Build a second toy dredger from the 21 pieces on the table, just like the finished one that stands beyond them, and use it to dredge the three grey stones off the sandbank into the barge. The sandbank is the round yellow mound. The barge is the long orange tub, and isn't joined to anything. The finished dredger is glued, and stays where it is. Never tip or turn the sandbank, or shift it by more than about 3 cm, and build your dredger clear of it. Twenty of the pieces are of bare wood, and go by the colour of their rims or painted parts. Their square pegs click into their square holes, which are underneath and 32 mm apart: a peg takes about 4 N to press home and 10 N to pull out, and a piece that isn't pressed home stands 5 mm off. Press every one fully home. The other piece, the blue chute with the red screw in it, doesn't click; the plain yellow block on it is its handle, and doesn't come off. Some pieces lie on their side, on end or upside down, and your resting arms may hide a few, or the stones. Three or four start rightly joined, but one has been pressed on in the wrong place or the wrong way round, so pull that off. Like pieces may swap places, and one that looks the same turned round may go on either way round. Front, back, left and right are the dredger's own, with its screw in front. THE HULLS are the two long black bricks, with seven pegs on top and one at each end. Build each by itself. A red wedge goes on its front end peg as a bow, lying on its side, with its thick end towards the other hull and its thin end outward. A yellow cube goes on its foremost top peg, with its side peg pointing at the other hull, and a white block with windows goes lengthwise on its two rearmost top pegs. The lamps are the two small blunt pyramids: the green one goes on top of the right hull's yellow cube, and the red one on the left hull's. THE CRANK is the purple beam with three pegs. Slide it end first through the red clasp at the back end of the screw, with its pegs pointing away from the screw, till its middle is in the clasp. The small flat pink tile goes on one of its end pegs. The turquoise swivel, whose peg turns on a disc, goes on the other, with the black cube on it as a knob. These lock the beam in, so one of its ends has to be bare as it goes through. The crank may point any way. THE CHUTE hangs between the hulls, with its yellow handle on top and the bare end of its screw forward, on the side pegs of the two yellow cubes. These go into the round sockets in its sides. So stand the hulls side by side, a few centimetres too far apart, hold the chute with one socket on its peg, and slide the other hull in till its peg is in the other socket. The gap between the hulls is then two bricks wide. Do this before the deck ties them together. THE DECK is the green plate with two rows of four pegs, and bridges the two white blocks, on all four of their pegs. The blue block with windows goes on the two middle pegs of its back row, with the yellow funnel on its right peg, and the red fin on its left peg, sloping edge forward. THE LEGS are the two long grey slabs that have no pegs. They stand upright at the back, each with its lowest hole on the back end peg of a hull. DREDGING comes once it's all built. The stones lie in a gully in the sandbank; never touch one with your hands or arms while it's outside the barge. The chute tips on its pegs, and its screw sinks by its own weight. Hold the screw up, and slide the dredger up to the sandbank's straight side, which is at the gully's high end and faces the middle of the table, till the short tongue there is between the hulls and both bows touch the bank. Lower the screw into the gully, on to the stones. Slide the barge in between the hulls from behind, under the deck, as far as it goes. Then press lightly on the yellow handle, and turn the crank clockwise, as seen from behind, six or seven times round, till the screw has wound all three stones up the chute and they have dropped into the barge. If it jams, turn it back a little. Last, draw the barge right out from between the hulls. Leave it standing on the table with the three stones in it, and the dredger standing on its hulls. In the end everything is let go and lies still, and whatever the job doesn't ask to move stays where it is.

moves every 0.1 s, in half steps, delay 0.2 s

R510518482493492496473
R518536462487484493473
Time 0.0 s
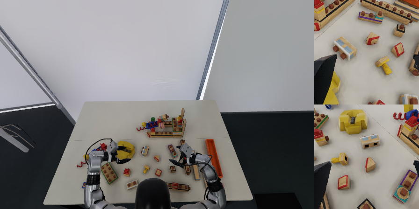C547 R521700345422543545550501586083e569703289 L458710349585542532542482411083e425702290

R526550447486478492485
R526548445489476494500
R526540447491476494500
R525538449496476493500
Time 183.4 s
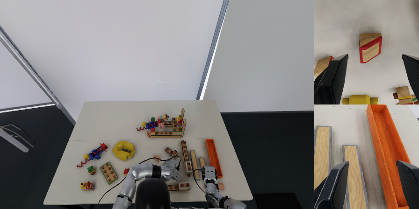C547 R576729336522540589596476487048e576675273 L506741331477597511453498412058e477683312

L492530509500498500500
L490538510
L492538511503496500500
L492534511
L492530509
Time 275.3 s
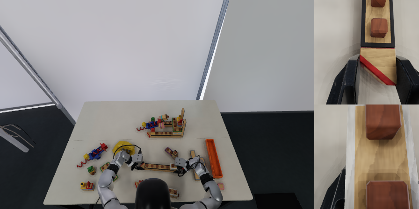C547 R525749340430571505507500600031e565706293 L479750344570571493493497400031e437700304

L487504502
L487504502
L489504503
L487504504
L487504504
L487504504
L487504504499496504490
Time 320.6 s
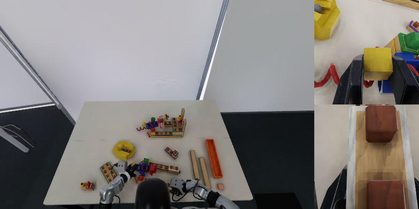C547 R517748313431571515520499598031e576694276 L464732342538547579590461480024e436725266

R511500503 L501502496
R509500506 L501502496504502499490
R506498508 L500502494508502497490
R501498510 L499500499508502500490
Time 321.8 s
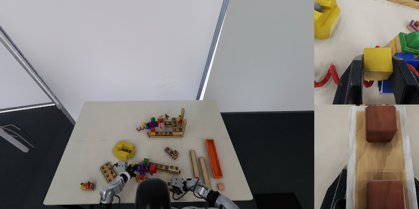C547 R518748315431570515520499598031e576695276 L465733342539548579590461480024e436725267

R504498504
R504498504
R504500504
R504500504
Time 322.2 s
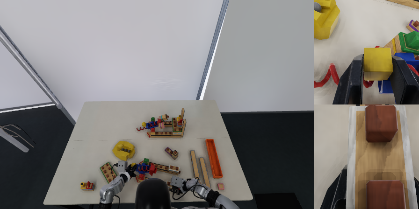C547 R518748315431570515521499598031e576695276 L465733342539547579590461479024e436725266

R504500504
R504500504
R504500504
R503500503
R501500504
R501500504
R501500504
R501500504
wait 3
R501500501
R500500500
L500500500500498500517
L500502500500498500517
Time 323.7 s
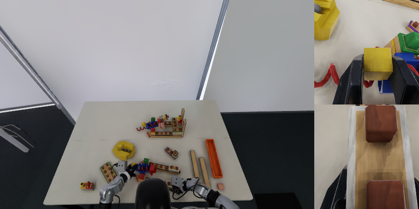C547 R518748315431571515521499598031e576695276 L465732342539547579589460479024e436725267

L500502500499500501513
R497500494 L499506499
R497500494 L500508497
R499500496 L497508497
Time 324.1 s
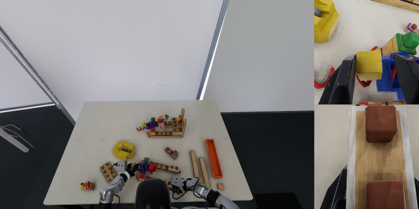C547 R518748315432571517523499597031e576695276 L465731343539546580589460479040e436725267

R499500496 L497506497
R499500496499498501524 L491494480
R499500496499498501524 L481484465
R497500494499498501516 L476472451503508511540
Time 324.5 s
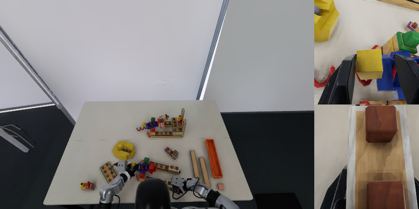C547 R518748316432571517523498597034e576695276 L465732342539547579589460479040e435724266

R497500494 L474466449506518520540
R511488491 L481478465505536535528
R524474490 L487492485503548548509
R541458487496494496500 L484508499502552555500
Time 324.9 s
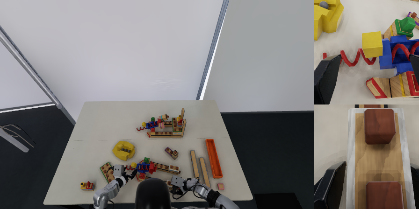C547 R519748316432571517523498597054e576693276 L461728334541550576591468472077e430720262

R548450488494490494500 L477520503499552558500
R574460505490494485500 L472526503499552558500
R594470525486502477500 L468522507500554557500
R578466569491532489500 L462520507499556555500
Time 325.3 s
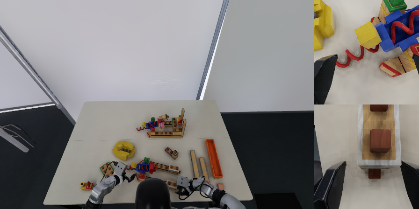C547 R528742313436576512518500598054e577682275 L460729332547564561581496442082e421708267

R556454603497556500500 L455518509499556555500
R549444610503574506500 L446518506498558554500
R556440600501578504500 L441518503498558554500
R567442574499574499500 L434518502496560555500
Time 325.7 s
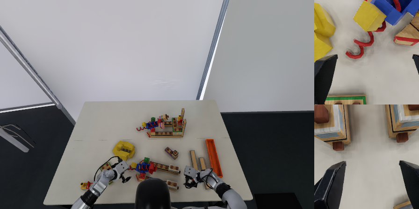C547 R540736325443580520536502593054e576676276 L455732332543580543552517416082e416694272

R570440560499566496500 L431518502496562555500
R561454538497552492500 L426516503498564557500
R545464528499542493500 L424516503498564557500
R527480515499526496500 L424516503499564555500
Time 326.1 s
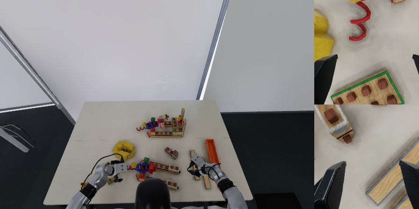C547 R551727336458582540570502571054e575672276 L447735331531591526510524403082e416688276

R516488510500514497500 L425514505499564555500
R509492508501506499500 L431512505500564554500
R506492508 L432510506499564552500
R506492508 L441508506500558548500
